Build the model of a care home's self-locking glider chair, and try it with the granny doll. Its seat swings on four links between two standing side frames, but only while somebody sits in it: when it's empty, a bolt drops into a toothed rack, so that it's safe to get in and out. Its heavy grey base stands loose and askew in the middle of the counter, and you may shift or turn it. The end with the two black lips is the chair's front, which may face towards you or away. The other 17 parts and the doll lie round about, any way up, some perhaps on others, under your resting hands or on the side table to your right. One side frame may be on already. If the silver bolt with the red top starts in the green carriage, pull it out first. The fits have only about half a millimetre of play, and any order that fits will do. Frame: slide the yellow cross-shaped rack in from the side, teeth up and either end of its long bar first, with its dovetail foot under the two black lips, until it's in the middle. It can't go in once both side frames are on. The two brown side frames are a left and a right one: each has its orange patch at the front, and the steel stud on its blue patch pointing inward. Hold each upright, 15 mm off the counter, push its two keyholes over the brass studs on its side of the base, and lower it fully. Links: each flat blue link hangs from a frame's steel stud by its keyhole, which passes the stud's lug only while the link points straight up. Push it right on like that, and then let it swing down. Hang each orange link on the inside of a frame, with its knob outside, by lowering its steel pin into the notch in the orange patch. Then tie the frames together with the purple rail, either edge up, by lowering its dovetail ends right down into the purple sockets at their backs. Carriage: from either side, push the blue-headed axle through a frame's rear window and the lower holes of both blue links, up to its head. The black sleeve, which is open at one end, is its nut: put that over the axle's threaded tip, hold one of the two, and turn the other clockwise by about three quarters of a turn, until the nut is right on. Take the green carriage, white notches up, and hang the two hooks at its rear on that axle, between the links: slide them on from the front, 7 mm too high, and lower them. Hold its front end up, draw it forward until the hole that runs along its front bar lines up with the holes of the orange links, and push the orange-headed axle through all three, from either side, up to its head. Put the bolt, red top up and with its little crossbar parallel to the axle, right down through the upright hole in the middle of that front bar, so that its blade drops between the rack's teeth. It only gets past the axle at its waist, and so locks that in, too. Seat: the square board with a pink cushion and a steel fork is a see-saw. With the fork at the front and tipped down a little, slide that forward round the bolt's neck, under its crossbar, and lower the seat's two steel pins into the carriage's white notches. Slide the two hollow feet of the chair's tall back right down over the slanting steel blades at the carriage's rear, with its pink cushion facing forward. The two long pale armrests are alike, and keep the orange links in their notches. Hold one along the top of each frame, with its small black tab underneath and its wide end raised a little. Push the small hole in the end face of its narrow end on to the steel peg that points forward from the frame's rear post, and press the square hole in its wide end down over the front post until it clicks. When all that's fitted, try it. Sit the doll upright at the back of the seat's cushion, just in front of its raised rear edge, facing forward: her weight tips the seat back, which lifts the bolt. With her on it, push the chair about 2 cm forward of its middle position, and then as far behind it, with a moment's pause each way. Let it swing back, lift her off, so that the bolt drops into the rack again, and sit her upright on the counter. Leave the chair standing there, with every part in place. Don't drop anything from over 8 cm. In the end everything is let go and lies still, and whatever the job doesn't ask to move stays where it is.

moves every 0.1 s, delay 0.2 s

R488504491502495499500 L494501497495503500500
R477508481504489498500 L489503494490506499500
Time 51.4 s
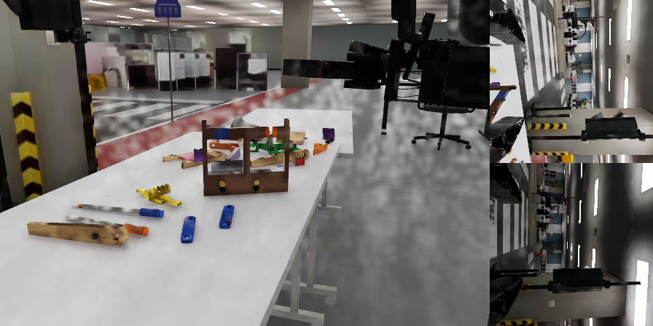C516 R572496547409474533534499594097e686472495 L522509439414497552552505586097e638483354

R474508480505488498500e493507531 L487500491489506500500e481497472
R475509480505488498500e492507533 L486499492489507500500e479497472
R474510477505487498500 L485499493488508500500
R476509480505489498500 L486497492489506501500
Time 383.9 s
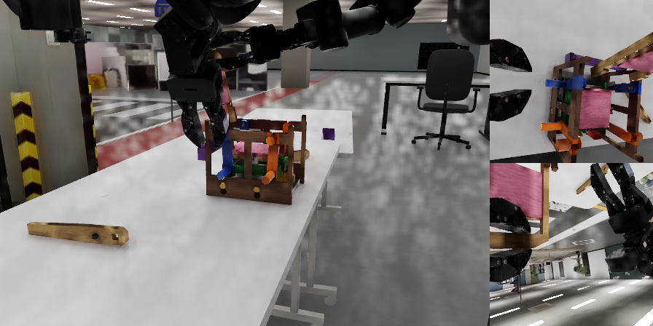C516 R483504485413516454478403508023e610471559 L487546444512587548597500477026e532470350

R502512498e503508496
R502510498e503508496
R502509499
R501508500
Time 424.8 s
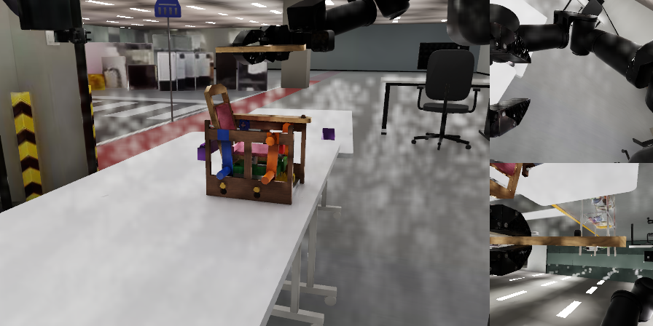C516 R500501475440510420494401491011e607464562 L560469500565553555522556420052e519464384

L483521481493507516500
L479520481493506516500
L478519480493506516500
L476516480492505516500
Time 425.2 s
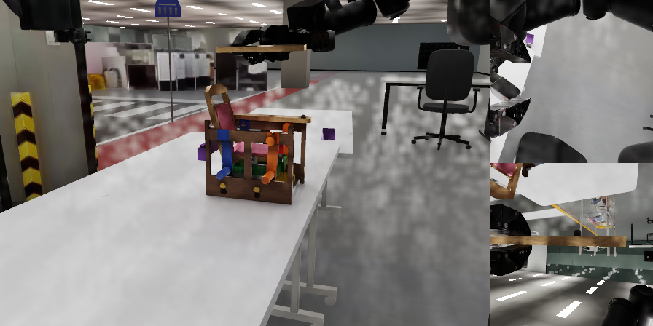C516 R500501475440510420494401491011e607464562 L554478492555572542500551414052e517458383

L474514479492505516500
L483508487496503510500
L482507487495502509500
L476509481493504513500
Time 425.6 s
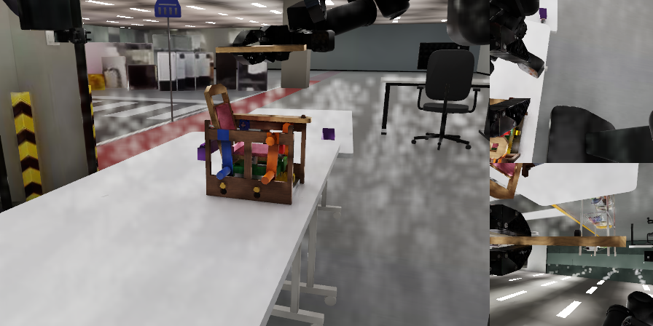C516 R500501475440510420494401491011e607464562 L544484484540587530483540410052e515452382

L481506487495503510500
L481505487495502509500e497477495
L477505483494502510500e496473494
L476503484494502510500
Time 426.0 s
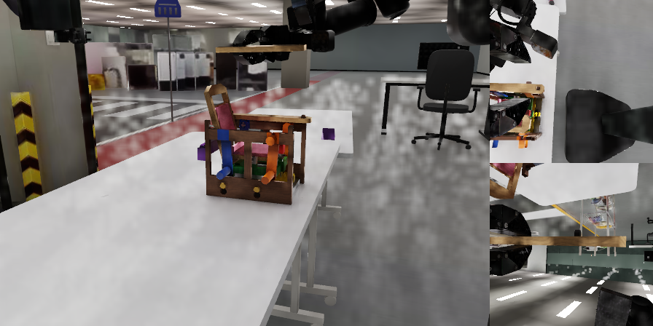C516 R500501475440510420494401491011e607464562 L537487478527594522473529408052e514448381

L487502491496501506500
L490501494497501505500
L488502492497501505500e499480497
L489502492497501505500e499477496
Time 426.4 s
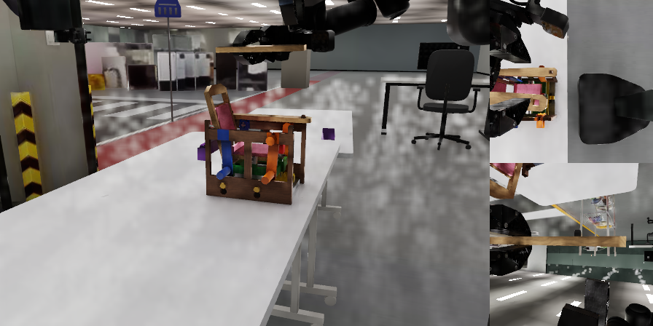C516 R500501475440510420494401491011e607464562 L529488472517598514468519407052e514440379

L488501492497501505500
L492501495498501503500
L493501496498500503500
L493501496499500503500e501484498
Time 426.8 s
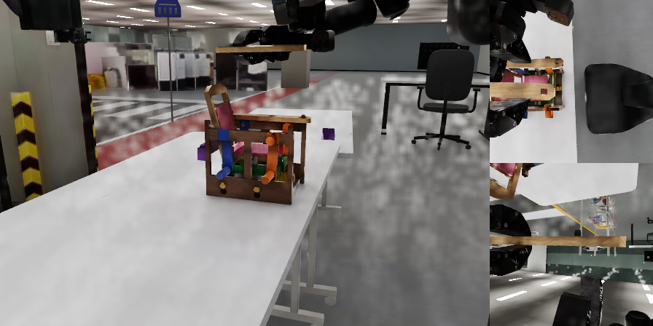C516 R500501475440510420494401491011e607464562 L525489469511599511465514407052e513434378

L494501496499500502500e501482497
L493500494498501503500
L496501497
L498501499
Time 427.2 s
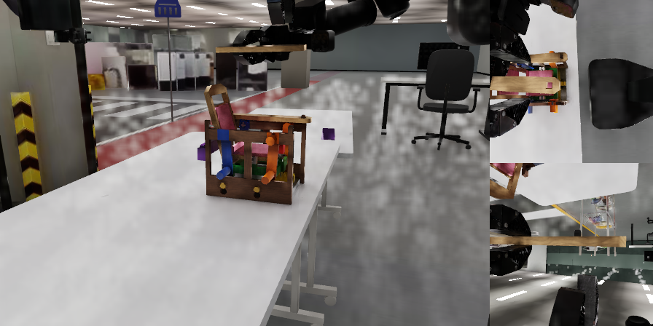C516 R500501475440510420494401491011e607464562 L523489468507599509464511407052e514430378

hold
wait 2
L499510500
L498518501
L500519500
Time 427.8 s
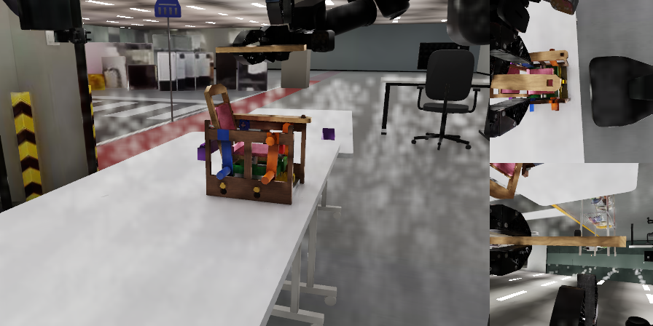C516 R500501475440510420494401491011e607464562 L522490467506599508463510408052e514430378

L501512500
L501510500e500497502
L501510501e500496502
L500509500
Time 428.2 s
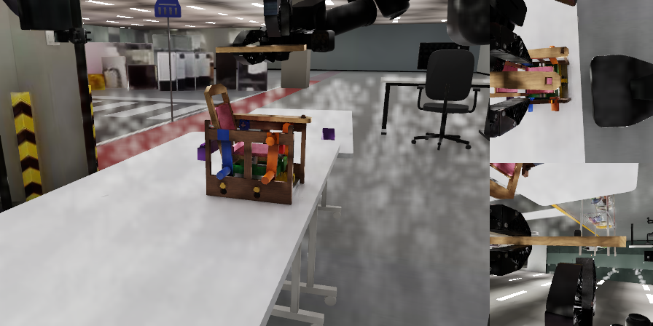C516 R500501475440510420494401491011e607464562 L522496467506599508464510407052e514432378

L500506501
L501506501
L502507501
L502508501
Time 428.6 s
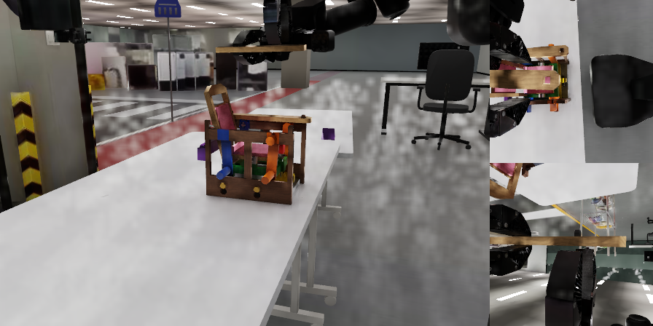C516 R500501475440510420494401491011e607464562 L521499467506600508464510407052e514431378

L502507501
L502504501499501500460
L502502501500501500460
L501501501500500500460
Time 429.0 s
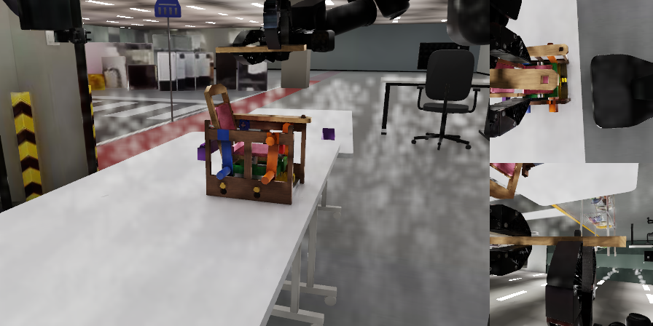C516 R500501475440510420494401491011e607464562 L521501467506600508463509407047e514432378

L500501500500500500471
L500501500500500500471
L500501500500500500471
hold
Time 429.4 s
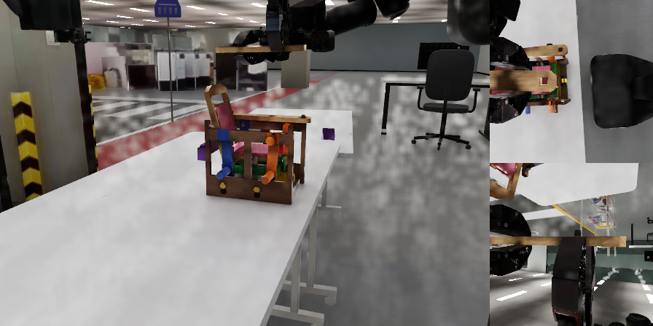C516 R500501475440510421494401491011e607464562 L522502468506600508463509408030e513433378

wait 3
R500500500500500500516
R500500500500500500516
R500500500500500500514
R500500500500500500506
hold
hold
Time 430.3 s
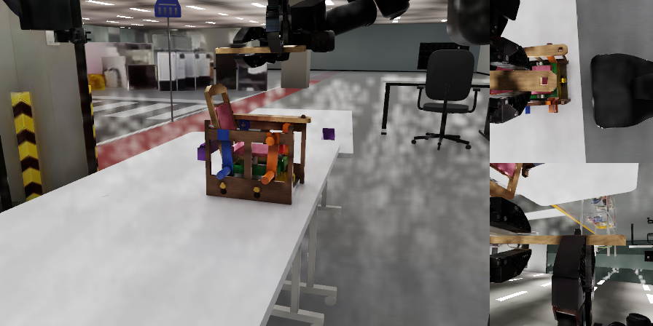C516 R500501475440510421494401491025e607464562 L522502468505600508463509408030e513433378

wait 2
R506499507
R511498515
R516498524
R519497528
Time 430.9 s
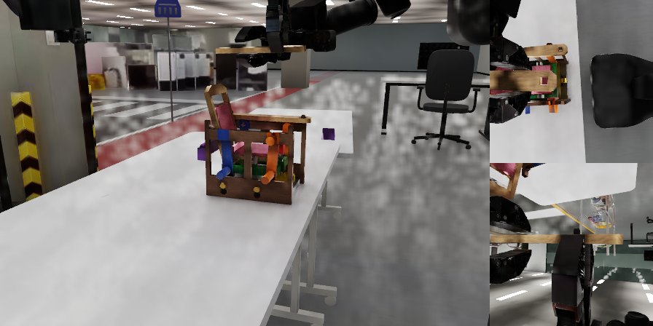C516 R501500476440510420494401492026e609463563 L522502468506600508463509408030e513433378

R512499519
R496503514504501503500 L507513498498501498490
R487506514507502506500 L513526495496501496490
R482506519508504506500 L517534494495502495490
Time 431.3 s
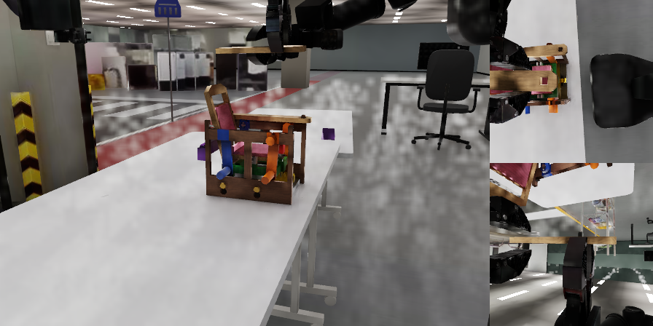C516 R507500485440511421495401491026e614459566 L522502468506600508463509408030e513433379

R479505518508504506500 L508533488495499496490
R478505516509503507500 L500531481494497497490
R478505516508503507500 L495531478494495498490
R486502511504503504500 L493530481496495499490
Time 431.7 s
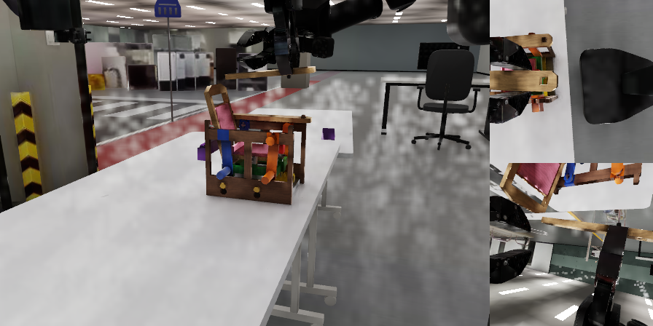C516 R500503491436514424503402480026e613459565 L527515464512599501463505407030e513438380

R494500505 L493526485497496500490
L493521489498497500490
L496514493
L498513496
